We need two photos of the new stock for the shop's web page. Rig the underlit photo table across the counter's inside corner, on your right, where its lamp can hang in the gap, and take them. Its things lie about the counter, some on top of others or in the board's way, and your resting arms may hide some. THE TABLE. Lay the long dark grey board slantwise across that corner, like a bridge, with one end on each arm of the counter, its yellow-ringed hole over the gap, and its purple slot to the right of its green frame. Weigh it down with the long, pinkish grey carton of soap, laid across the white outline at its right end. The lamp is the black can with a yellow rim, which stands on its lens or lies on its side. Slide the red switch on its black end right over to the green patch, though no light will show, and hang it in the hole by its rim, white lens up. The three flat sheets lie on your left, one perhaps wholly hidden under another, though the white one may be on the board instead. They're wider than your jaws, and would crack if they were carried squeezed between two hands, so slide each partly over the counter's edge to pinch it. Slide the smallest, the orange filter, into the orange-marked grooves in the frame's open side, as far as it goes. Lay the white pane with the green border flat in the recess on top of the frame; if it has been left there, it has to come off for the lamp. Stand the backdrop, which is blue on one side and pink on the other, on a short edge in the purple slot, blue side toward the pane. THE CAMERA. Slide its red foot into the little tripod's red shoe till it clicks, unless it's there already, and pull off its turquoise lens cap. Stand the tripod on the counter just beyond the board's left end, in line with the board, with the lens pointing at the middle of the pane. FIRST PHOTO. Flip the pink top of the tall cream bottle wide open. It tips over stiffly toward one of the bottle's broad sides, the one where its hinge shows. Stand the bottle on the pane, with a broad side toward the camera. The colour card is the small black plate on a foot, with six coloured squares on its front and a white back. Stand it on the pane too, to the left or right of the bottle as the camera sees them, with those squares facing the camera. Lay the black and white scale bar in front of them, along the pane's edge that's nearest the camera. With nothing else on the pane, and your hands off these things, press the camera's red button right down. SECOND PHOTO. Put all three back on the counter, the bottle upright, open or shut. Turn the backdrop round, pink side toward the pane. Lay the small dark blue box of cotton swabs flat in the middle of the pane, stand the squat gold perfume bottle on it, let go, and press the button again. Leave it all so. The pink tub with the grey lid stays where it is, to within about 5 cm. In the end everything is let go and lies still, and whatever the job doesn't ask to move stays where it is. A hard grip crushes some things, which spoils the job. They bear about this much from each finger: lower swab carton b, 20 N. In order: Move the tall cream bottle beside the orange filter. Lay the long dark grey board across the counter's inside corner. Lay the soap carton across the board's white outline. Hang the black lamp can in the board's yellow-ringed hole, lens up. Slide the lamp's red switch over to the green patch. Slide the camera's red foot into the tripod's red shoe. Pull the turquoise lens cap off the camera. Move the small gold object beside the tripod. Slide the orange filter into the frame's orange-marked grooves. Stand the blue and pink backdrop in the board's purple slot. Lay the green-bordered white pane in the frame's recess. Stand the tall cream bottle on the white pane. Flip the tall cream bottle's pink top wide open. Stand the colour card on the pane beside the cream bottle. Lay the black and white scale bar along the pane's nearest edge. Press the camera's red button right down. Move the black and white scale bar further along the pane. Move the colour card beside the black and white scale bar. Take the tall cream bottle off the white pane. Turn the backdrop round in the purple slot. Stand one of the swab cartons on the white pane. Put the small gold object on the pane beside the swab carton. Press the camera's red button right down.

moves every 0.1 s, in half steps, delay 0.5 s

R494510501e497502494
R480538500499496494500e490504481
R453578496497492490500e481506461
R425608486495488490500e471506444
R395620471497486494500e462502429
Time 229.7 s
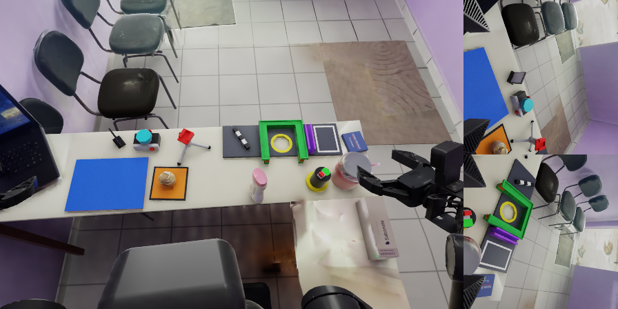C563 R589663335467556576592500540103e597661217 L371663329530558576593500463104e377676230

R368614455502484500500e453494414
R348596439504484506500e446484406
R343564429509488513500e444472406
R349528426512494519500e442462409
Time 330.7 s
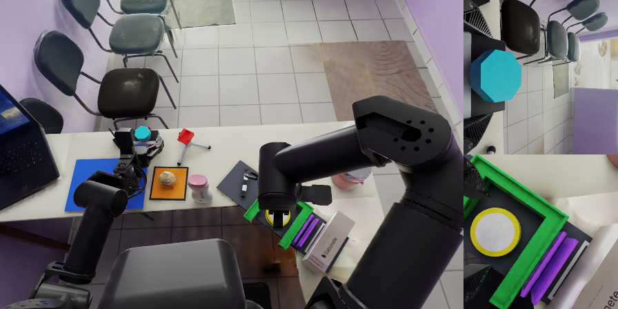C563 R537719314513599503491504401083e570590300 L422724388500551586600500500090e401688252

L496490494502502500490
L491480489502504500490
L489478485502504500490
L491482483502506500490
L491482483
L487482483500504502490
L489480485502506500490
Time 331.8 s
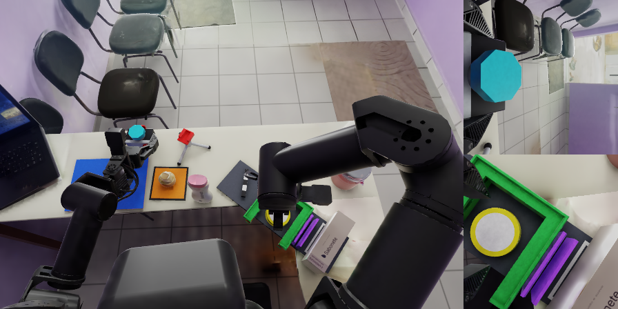C563 R537719314513599503491504401083e570590300 L420717386504548588600499496090e395686248

L489482483502504500490
L489480483502504502490
L491482483500506500490
L489482483500506500490
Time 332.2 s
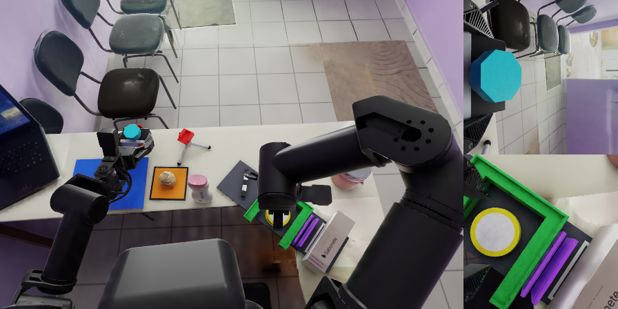C563 R537719314513599503491504401083e570590300 L418712383507546588600499492090e392685246

L489484485
L489488483498506504490
L488488479497510506490
L482486479495512508490
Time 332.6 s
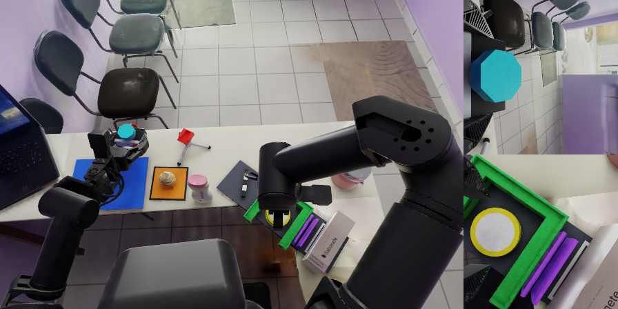C563 R537719314513599503491504401083e570590300 L416707381510545589599499489090e388683243

L485488483495510508490
L482500481489512517490
L484512477482518524490
L482510481480520526490
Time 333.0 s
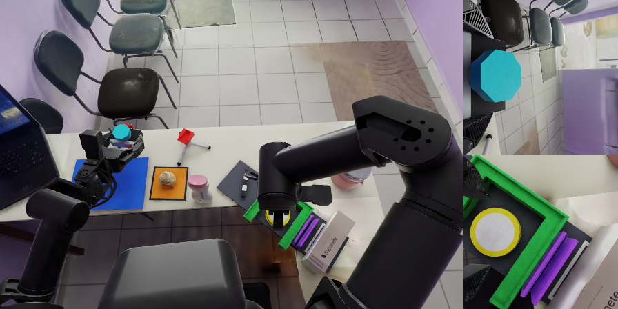C563 R537719314513599503491504401083e570590300 L414703378514545588599500484090e383681241

L483506485480520528490
L481506484480520528490
L479504484480518526490
L477506486480518528490
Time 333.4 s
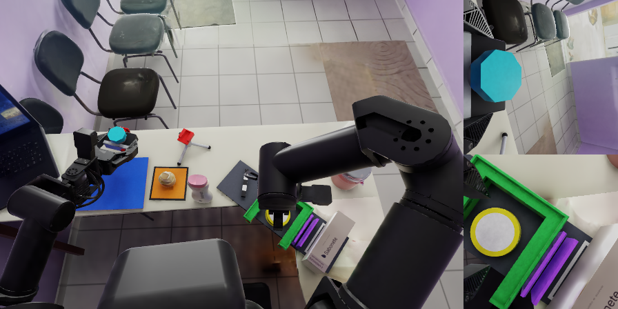C563 R537719314513599503491504401083e570590300 L411702373518553583596508474090e376675242

L479504488482520528490
L479504486482520528490
L475504486480518528490
L477504486480518526490
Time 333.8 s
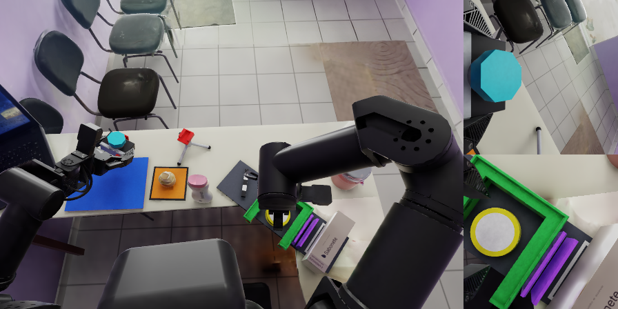C563 R537719314513599503491504401083e570590300 L408705368518568571589520458090e368665249

L477502488482518526490
L477502488482518528490
L477504486482520528490
L479502488482520528490
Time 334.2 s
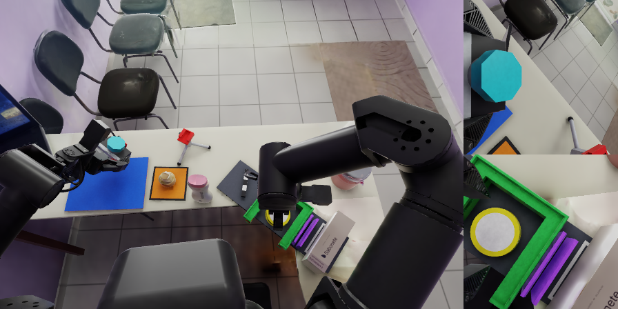C563 R537719314513599503491504401083e570590300 L405708364514581557576528442090e363654257

L475504488480518528490
L479504488480518528490
L481502488482518528490
L481502488482518526490
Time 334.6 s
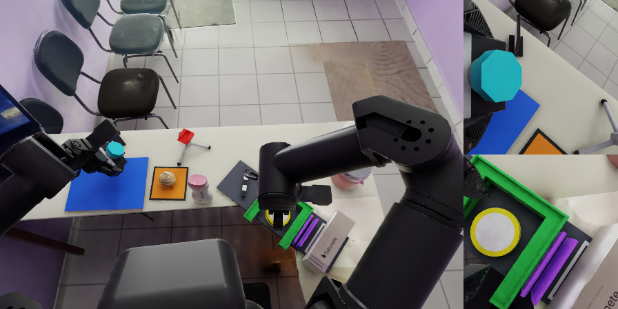C563 R537719314513599503491504401083e570590300 L402711360506590542561530427090e362645266

L481504490482518526490
L488498497491512517490
L492498497491510515490
L487504491487512517490
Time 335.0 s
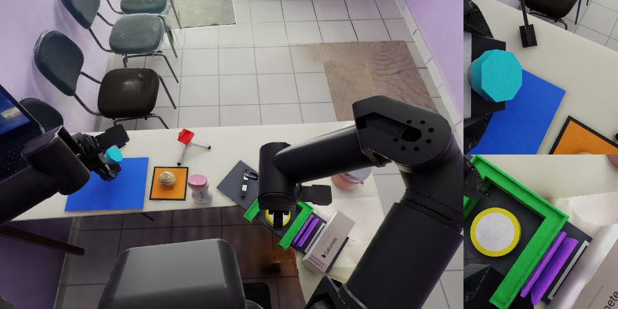C563 R537719314513599503491504401083e570590300 L398713355493596528544528415090e363637273

L489506491487512517490
L488502495489510515490e516472525
L490502495489512515490
L488498497491510515490
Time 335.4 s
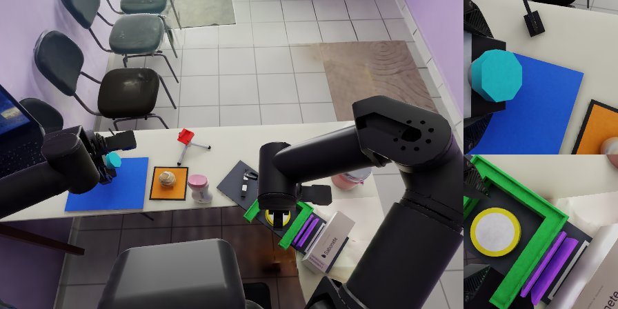C563 R537719314513599503491504401083e570590300 L395714352481596519530524408090e366631279

L490500497493508513490
L492502497493508513490
L492502497493508513490
L492502497493506511490
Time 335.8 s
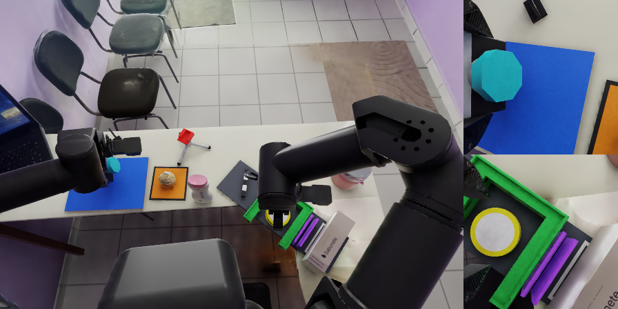C563 R537719314513599503491504401083e570590300 L393716350472595511520517403090e369627283

L492502497495506508490
L494502499495506508490
L494502497495504508490
L496500500499504506490
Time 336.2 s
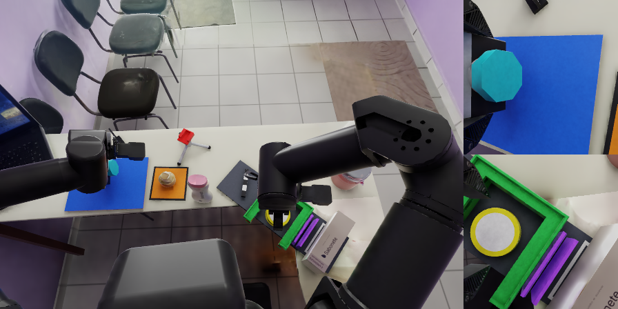C563 R537719314513599503491504401083e570590300 L391716348465593507512512401090e371624286

L494500501497504506490
L494502497495504506490
L494502499497504508490
L494500499497504508490
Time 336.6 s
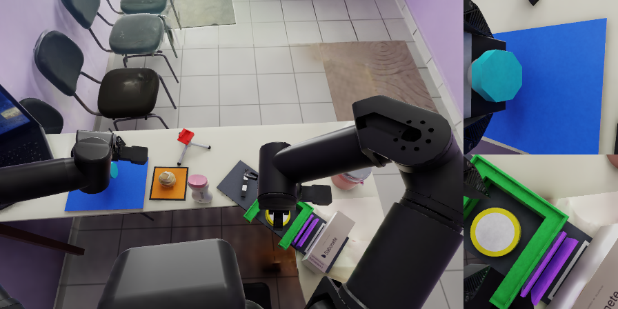C563 R537719314513599503491504401083e570590300 L390717347460591505507508401090e373622288

L494500497495504508490
L492502499495506508490
L494502499495506508490
L494500499497504506490
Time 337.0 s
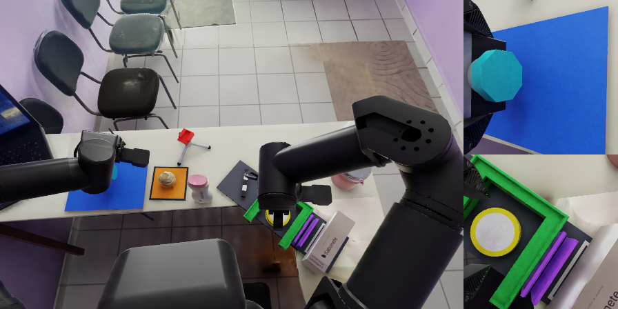C563 R537719314513599503491504401083e570590300 L389718346456590503503505400090e375621290

hold
hold
hold
hold
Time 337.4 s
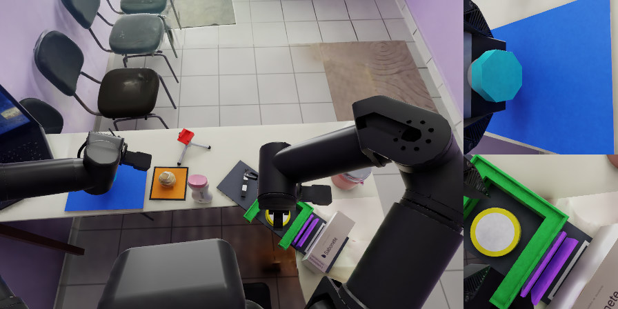C563 R537719314513599503491504401083e570590300 L388718345452588501499501400090e377620292

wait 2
L500506500
L500510500
L500514498
L500512498
L502512498
L502510500
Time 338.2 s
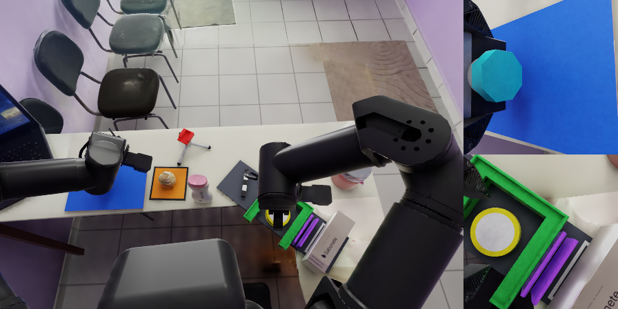C563 R537719314513599503491504401083e570590300 L388718345450587501497500400090e377620292

L502510498
L502510498
L502510498
L502510498
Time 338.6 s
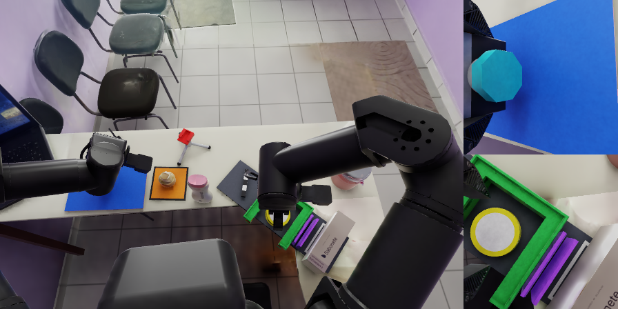C563 R537719314513599503491504401083e570590300 L387720345450587501497500400090e378621293

L502510498
L500510498
L500510498
L502510498
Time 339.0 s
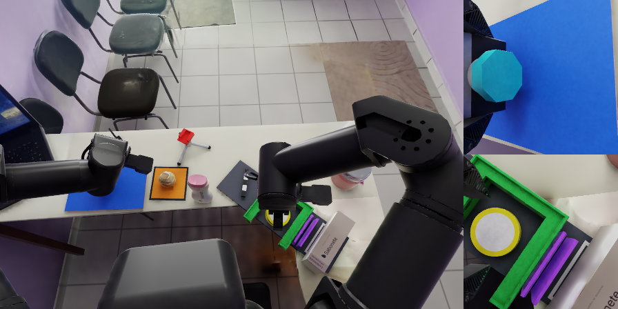C563 R537719314513599503491504401083e570590300 L388721345450587501497500400090e378622293

L502510498
L502508498
L502506498
L502504498
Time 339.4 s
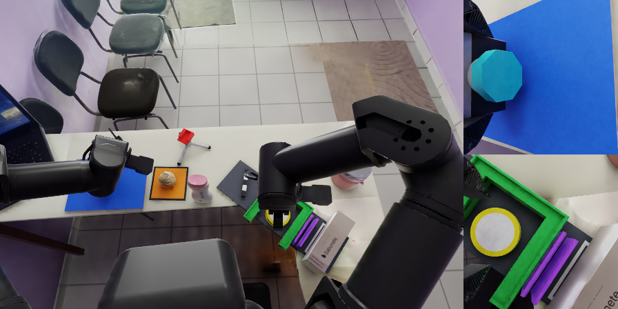C563 R537719314513599503491504401083e570590300 L387723345450586501497500400090e378623293

L502504498
L502504498
L502504498
L502504498
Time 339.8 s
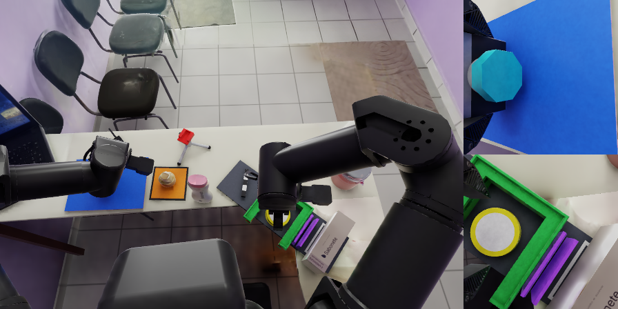C563 R537719314513599503491504401083e570590300 L387724345450586501498500400090e379624293

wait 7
L502502498500500500514
L502502498500500500513
L502502498498500500511
L500500498498500500507
hold
hold
hold
hold
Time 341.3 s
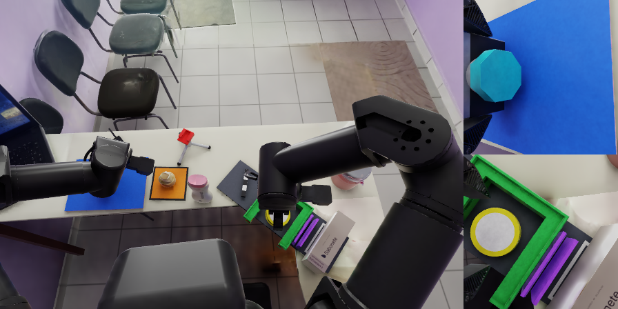C563 R537719314513599503491504401083e570590300 L388724345450587501498500400098e379624293

R496494502498514502467 L498488500501500486500
R494490504496528504467 L498478500499500470500
R495490514498522504473 L490476505502496476500
R495490512498522504489 L490474505502496476500
R493488509497530506500 L498474500499500468500
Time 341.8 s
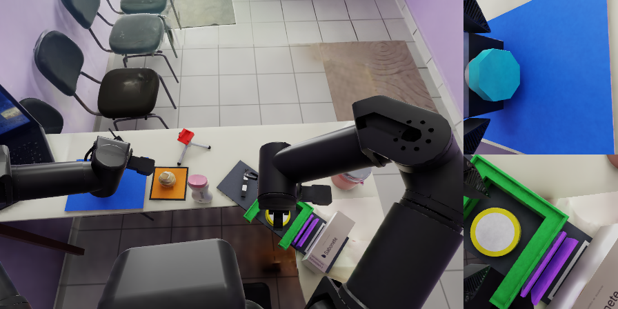C563 R537719314513599503491504401083e570590300 L388724345450587501497500400103e378624292

R495490512498522504500 L490474505502498478500
R497490512498524504500 L488474505502496478500
R495488510499530506500 L496474502501498468500
R497492512500522504500 L487476507502496476500
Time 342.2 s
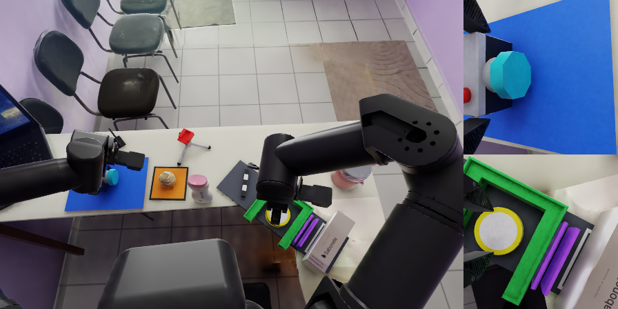C563 R536717314511599498476500403052e571590299 L388722345464593500497499400103e370622285

R497492510498524504500 L486476505502496478500
R495490508497530506500 L496472502499500470500
R499492512498522504500 L488476503500498478500
R497492512498524504500 L486478503502496478500
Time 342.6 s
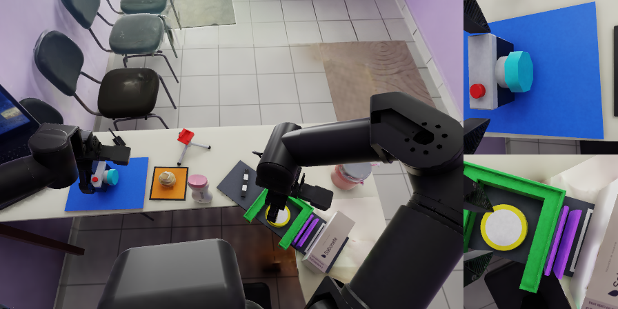C563 R535715315506600493457496410051e573590298 L389717344484599499496498400103e363620277

R495490510497530508500 L496474500499498468500
R499494512499522506500 L486480503500496478500
R497494512499522506500 L486482503500498478500
R493492513497530508500 L496476498499500468500
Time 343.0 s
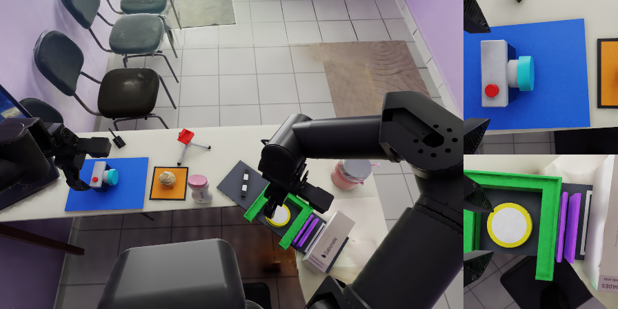C563 R533713316501600490442492419051e575590297 L387713345503600499497499400103e358620269

R499494512499524506500 L486482501500496478500
R497496512497524506500 L488496499499496494500
R489494513495532510500
R490494521495536512500
